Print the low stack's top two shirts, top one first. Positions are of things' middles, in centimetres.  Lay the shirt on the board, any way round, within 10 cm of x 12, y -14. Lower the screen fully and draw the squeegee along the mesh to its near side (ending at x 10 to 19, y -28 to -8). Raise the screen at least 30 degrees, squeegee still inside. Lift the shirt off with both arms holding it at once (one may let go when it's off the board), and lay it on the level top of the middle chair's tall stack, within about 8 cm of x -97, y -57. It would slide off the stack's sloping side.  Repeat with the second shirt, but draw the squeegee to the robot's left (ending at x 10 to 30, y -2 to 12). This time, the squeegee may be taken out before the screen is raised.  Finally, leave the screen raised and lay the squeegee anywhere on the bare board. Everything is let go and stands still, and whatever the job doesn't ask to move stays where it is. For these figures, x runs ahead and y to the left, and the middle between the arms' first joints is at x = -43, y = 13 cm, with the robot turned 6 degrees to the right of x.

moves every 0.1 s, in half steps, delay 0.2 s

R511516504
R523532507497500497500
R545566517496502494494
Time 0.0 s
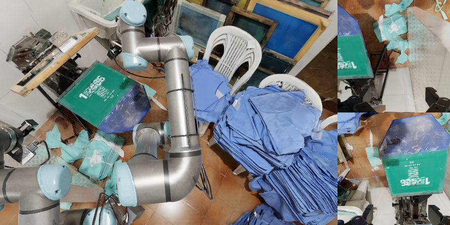C565 R447663402464587534435503424088 L369663303462587531438501421088

R564596523492502493494
R589632531489504490489
R608658537487504487489
R621678542485504487488
R631690545484504484489
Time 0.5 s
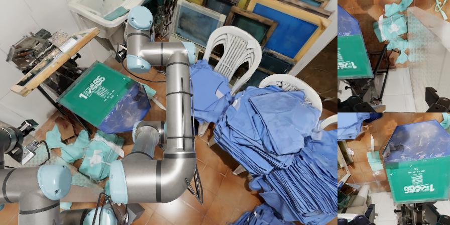C565 R456676405468589531434502425082 L369663303462587531438501421088

R635696544484504484488
R637700545482504484489
R637702545482504484489
R638702543482504484489
R638702543482504484489
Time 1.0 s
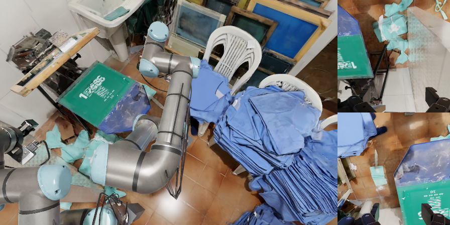C565 R476705413476594524433502426066 L369663303462587531438501421088

R638702543482506484489
R638702543482506484488
R638702543482506484489
R638702543484504484488
R638702543484504484489
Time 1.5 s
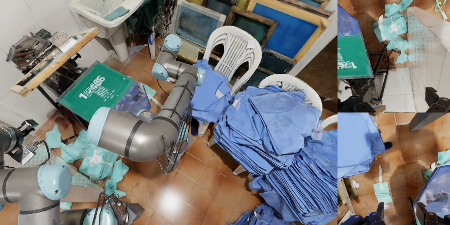C565 R496735420485598516431501428055 L369663303462587531438501421088

R638702543484504484488
R636702542482504484489
R632700539483504486488
R629696538483504486489
R625694537487504487491
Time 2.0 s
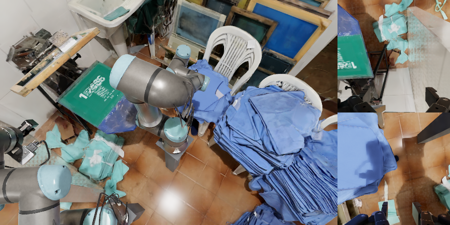C565 R517765427493599507429500429039 L369663303462587531438501421088

R621692535489504490492
R616692531490502491500
R610694530494502494500
R603692525496502494500
R598688521
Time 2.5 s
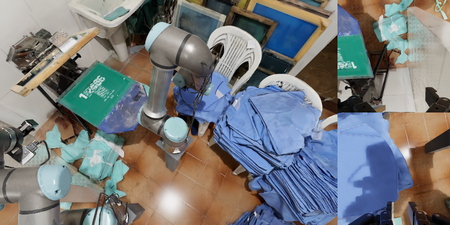C565 R533791432498600502428500430030 L369663303462587531438501421088

R581670516
R565650513
R544624508
R528602505
R516570501
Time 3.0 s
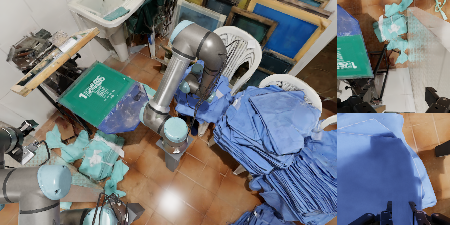C565 R547817436500600500428500431030 L369663303462587531438501421088

R508546501
R504526499
R503514499
R503506499
R503504499
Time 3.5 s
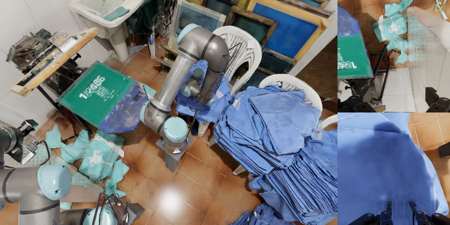C565 R549827436500600500428500431030 L369663303462587531438501421088

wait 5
R499500502
R499502502
R497504501
R498506499
R498508499
R498508499
R498508499
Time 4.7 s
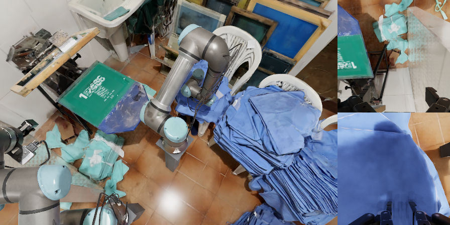C565 R550829436500600500428500431030 L369663303462587531438501421088

R498508499
R499508502
R499508502
R499508502
R498508499
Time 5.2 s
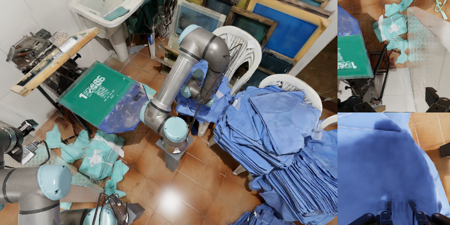C565 R550830436500600500428500431030 L369663303462587531438501421088

R498508499
R498508499
R498508499
R498508499
R500500500
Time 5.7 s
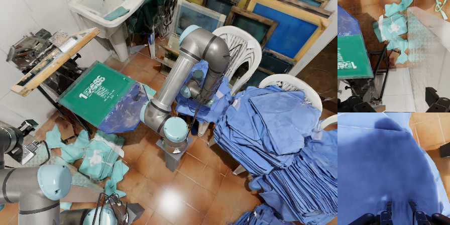C565 R550831436500600500428500431030 L369663303462587531438501421088

R500500500
R500496500
R500494500
R500494500
R499492502
R499492502
R499496502
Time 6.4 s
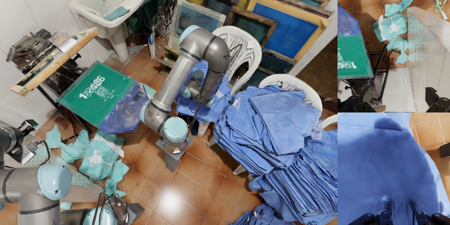C565 R550831436500600500428500431030 L369663303462587531438501421088

R500500500
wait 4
R496504499
R493506496
R485506489
R476504482
R470504476
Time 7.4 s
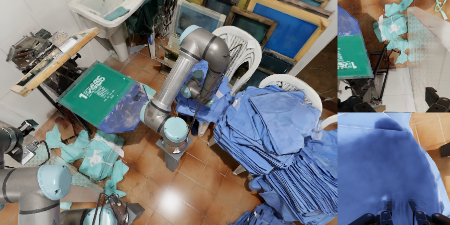C565 R550831436501600500428501431030 L369663303462587531438501421088

R465502472
R470502476
R478502482
R485502489
R490502492
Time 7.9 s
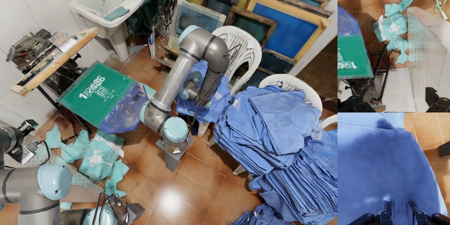C565 R546831433501600501428501431030 L369663303462587531438501421088

R493502496
R495502496
R497500497
R497500497
R493484496
R490470492
R469466479
R452466467
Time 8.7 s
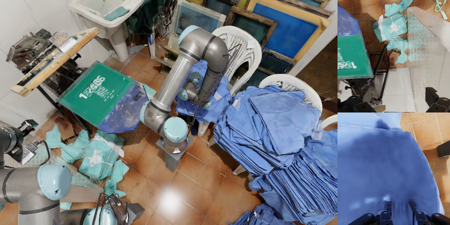C565 R545831432500600500428500431030 L369663303462587531438501421088

R429476452500502500506
R414484440500502500506
R424496448500502500506
R438506457500502500506
R459518470
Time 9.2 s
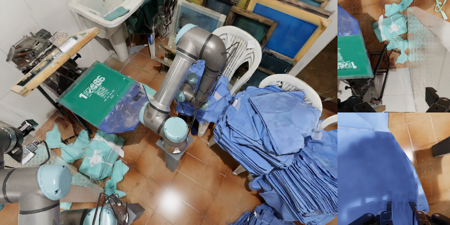C565 R536827426500600500427500431035 L369663303462587531438501421088

R475528481
R487524489
R491518495
R494510498500500500464
R497506501500500500464
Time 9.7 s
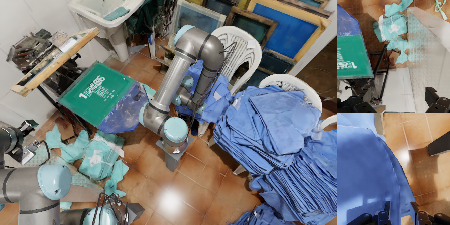C565 R531830422500600500427500432036 L369663303462587531438501421088

R497502501500500500464
hold
R500500500500500500478
R500500500500500500491
R500500500500500500491
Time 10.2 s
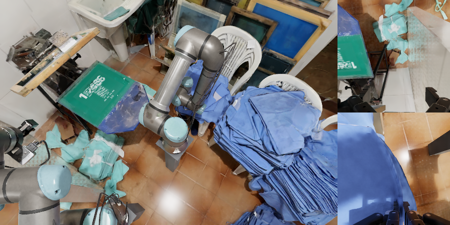C565 R531831422500600500427500432009 L369663303462587531438501421088

R500500500500500500491
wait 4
R502482501
R503464503
R515438511
R527418521
R543402535
R557390544
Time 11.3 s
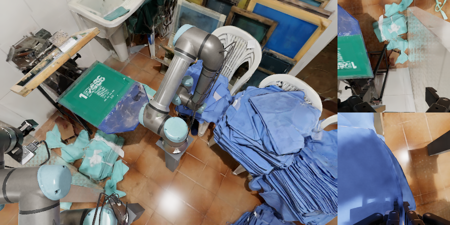C565 R531828423500600500427500432009 L369663303462587531438501421088

R555400543
R552412542
R537438529
R525460519
R515476511
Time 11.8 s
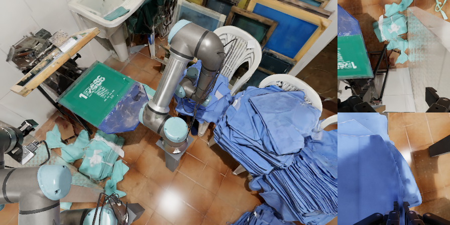C565 R538814428500600500427500432009 L369663303462587531438501421088

R508488507
R505492504
R503496503
hold
hold
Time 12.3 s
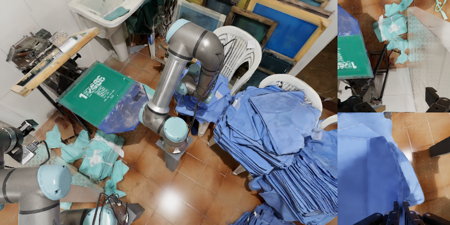C565 R541810430500600500427500432009 L369663303462587531438501421088

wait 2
R490518491
R480536483
R462568467
R445592455
R445598455
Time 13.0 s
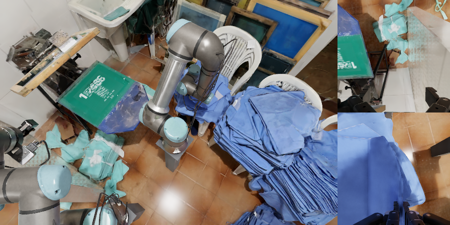C565 R540812429500600500427501432009 L369663303462587531438501421088

R448598458
R461588466
R469578473
R478556482499500502521
R485538487499500502521
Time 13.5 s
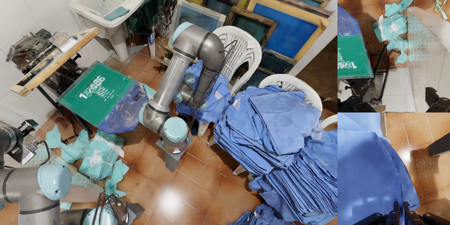C565 R533825424500600500427501432009 L369663303462587531438501421088

R492522493499500502521
R493512496499500502521
R497506497500500500512
R496504499
R498502499
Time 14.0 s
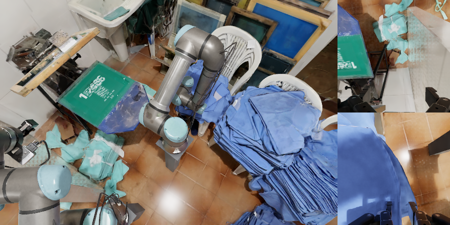C565 R532830422500600500427500432030 L369663303462587531438501421088

hold
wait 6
R500482500
R502464501
R524462518
R545466536
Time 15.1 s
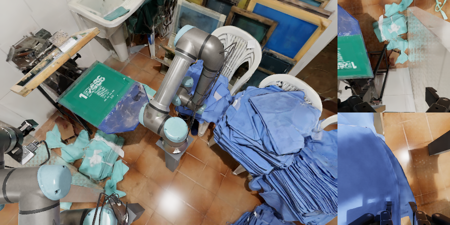C565 R531829422500600500427500432030 L369663303462587531438501421088

R578478563
R605488585
R623494601
R635498609
R640500613
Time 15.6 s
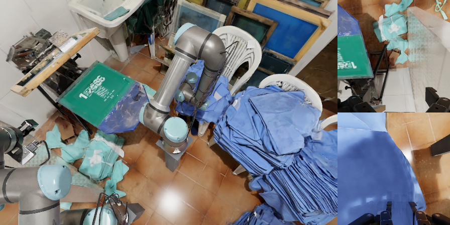C565 R539826428500600500427500432030 L369663303462587531438501421088

R644500614
R632504606
R621506594
R591518570
R564530548
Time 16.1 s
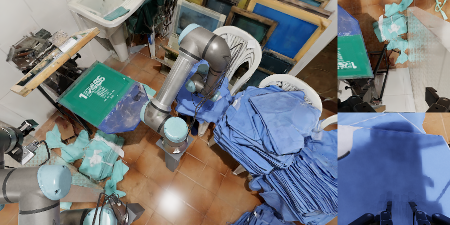C565 R559826445500600500427500432030 L369663303462587531438501421088

R539534529
R520536515
R510526508
R505518504
R504510501
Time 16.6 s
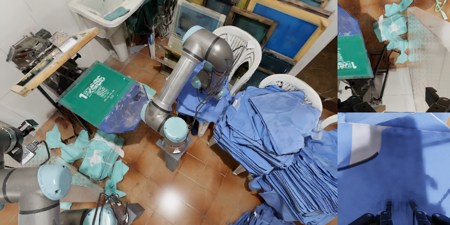C565 R568830453500600500427500432030 L369663303462587531438501421088

R502506501
R502504501
hold
hold
hold
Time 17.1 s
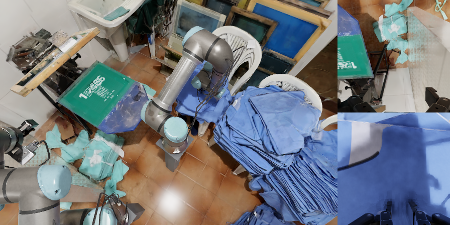C565 R569831453500600500427500432030 L369663303462587531438501421088

hold
R504500501
R505500504
R512500508
R518500514
R524500518
R529500522
R531500523
R530500524
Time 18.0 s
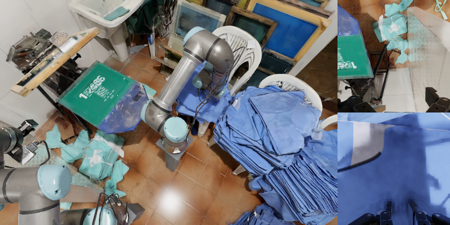C565 R571831454500600500427500432030 L369663303462587531438501421088

R524500518
R515500511
R508500507
R503500503
hold
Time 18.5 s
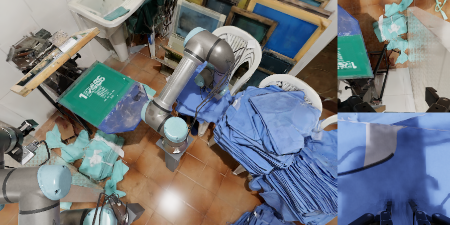C565 R575831458500600500427500432030 L369663303462587531438501421088

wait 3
R502500501
R504502501
R510502508
R515502511
R522500518
R524500518
R525500521
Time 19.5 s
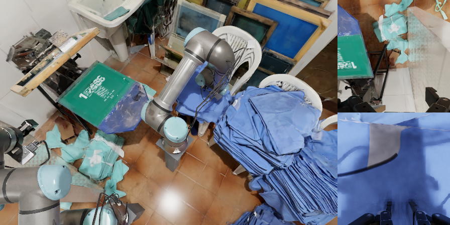C565 R576831459500600500427500432030 L369663303462587531438501421088

R527500521
R520500515
R513500511
R509500505
R503500503
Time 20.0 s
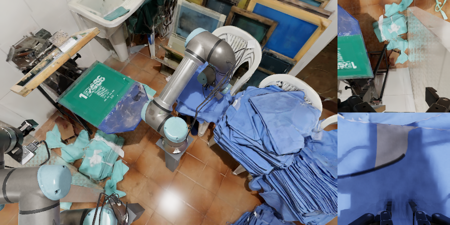C565 R580831462500600500427500432030 L369663303462587531438501421088

hold
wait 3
R497482497
R494462494
R469458473
R445456455
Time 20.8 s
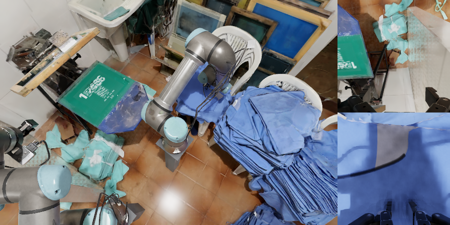C565 R580831462500600500427500432030 L369663303462587531438501421088

R412466427
R384476405
R364484388
R352488378500498500500
R347490375
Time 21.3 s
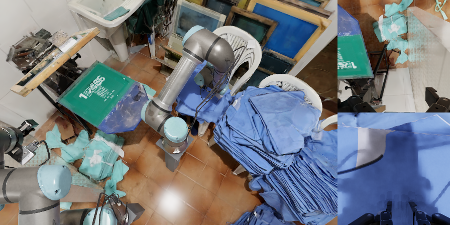C565 R569826452500600500427500432030 L369663303462587531438501421088

R344490371
R351490378
R358492382
R387498406
R414506430
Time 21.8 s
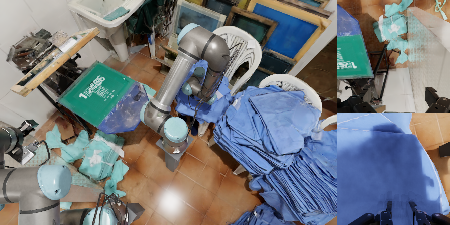C565 R549826436500600500427500432030 L369663303462587531438501421088

R445518455
R467530472
R482526486
R490520492
R493512496
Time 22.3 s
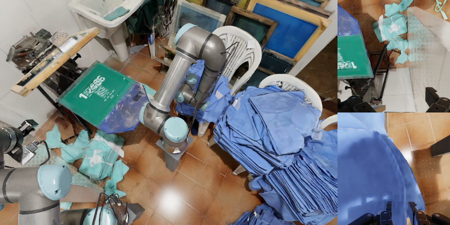C565 R537827426500600500427500431030 L369663303462587531438501421088

R497506497
hold
hold
hold
hold
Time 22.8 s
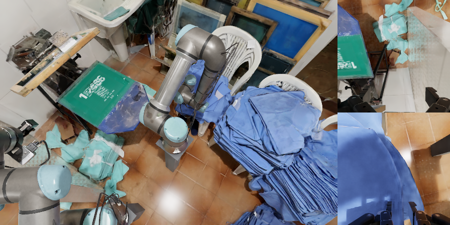C565 R536829425500600500427500431030 L369663303462587531438501421088

R503500503
R508500509
R517500514
R523498520
R530498524
R535498528
R537498529
R535498528
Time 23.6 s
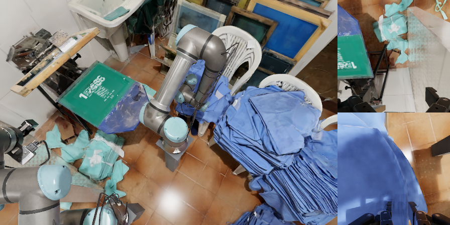C565 R538830427500600500427500431030 L369663303462587531438501421088

R527496521
R520496517
R511496510
R508496507
R505496504
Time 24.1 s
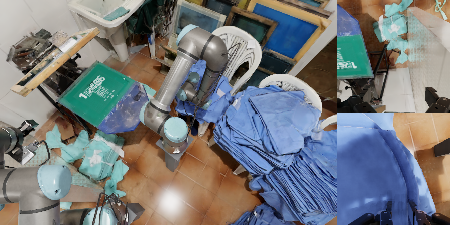C565 R542830430500600500427500431030 L369663303462587531438501421088

R505496504
R503498503
R503498503
hold
hold
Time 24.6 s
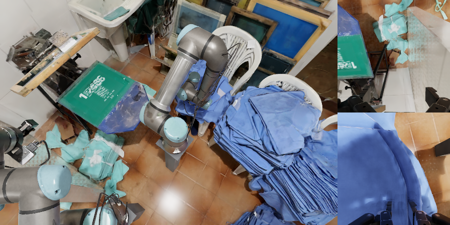C565 R543829431500600500427500431030 L369663303462587531438501421088

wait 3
R496504494
R490508491500498500500
R487510487
R482514484
R485512487
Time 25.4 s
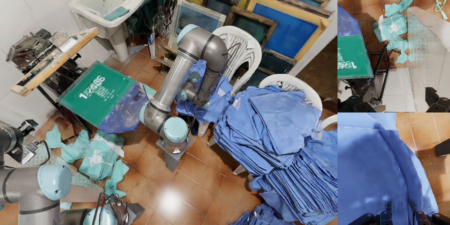C565 R543829431500600500427500431030 L369663303462587531438501421088

R487510489
R492508493499498502470
R494506494499498502470
R495504496499498502470
R495504496
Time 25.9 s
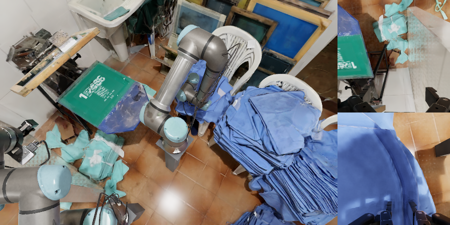C565 R541830429500600500428500431030 L369663303462587531438501421088

R497502497499500502483
R497502497500500500491
R499500497500500500491
R498500499500500500491
hold
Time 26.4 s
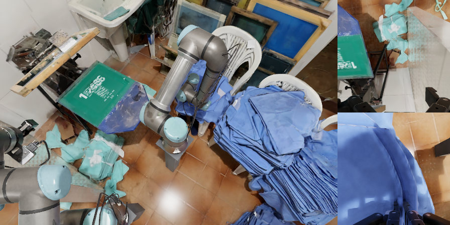C565 R541831429499600500428500430009 L369663303462587531438501421088

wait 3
R503484503
R505466504
R511442510
R517420514
R527402521
R535390528
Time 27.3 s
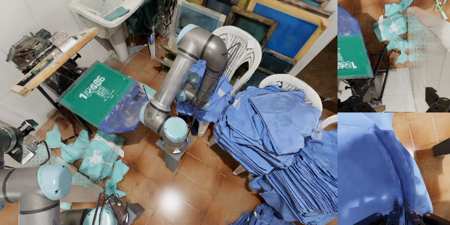C565 R541827429499600500428499430009 L369663303462587531438501421088

R534398526
R532410525
R524436518
R517460514
R510476508
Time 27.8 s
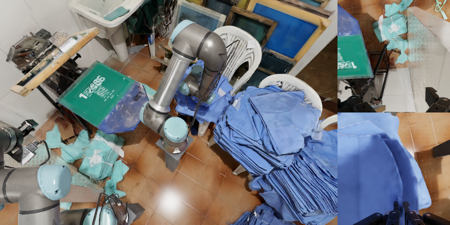C565 R545812433499600500428499430009 L369663303462587531438501421088

R507488504
R505492504
R505496504
R505496504
R503498503
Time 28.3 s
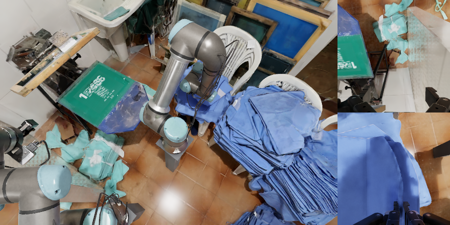C565 R546810433499600500428499430009 L369663303462587531438501421088

hold
hold
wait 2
R498482499
R498460499
R496418499
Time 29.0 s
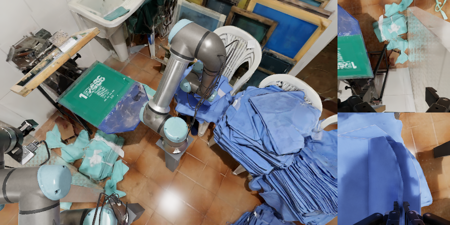C565 R547809434500600500428500430009 L369663303462587531438501421088

R492380498
R492338499
R490308499
R488288498
R488276498
